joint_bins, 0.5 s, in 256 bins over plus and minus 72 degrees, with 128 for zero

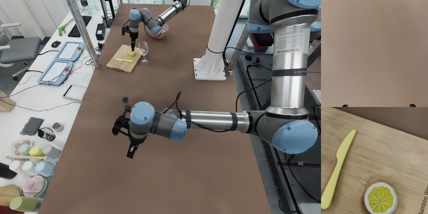R joints 46 -41 65 -72 112 53, 673 -164 83, 17 2 -98, 7 -100 0, 79. L joints -92 -85 -96 -106 -134 4, 505 823 262, 21 1 -98, -25 -97 -6, 88. Camera 373 1104 1015, 2 -56 -83, -100 -4 0

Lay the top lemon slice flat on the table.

128 129 125 130 128 128 233 128 128 128 128 128 128 255
